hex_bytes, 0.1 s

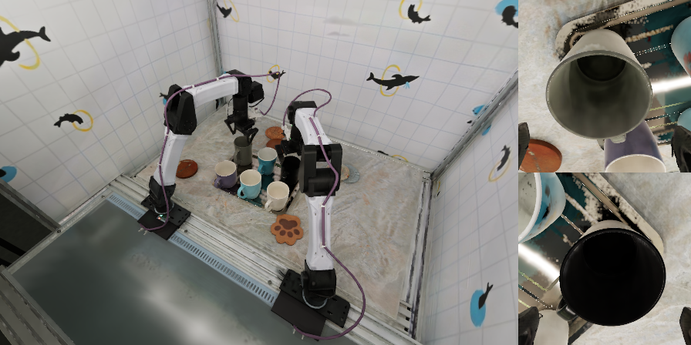R 132 654 657, -3 99 10, 97 0 24, 96. L -76 635 777, -3 100 -4, 69 -1 -72, 96. Camera 783, 0 74 67, 100 0 0

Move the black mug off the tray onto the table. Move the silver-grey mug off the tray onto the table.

7E380189480E7E87F30008008018978097F17F5000
